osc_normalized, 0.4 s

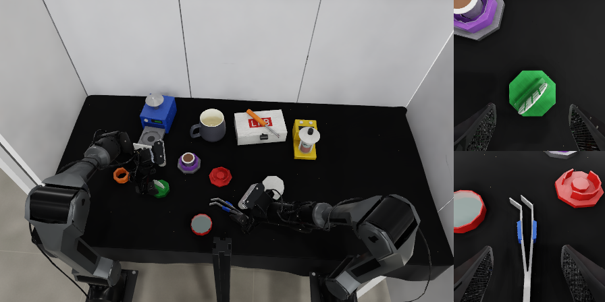R 206 -48 44, 40 67 -62, 86 -52 -1, 63. L 282 217 59, 7 -27 -96, -97 -26 0, 69. Camera -243 -19 961, 58 1 -81, 2 -100 0

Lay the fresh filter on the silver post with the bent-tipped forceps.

[0.001, -0.004, -0.001, 0.000, 0.000, 0.000, -0.27, 0.000, 0.000, 0.000, 0.000, 0.000, 0.000, -0.40]
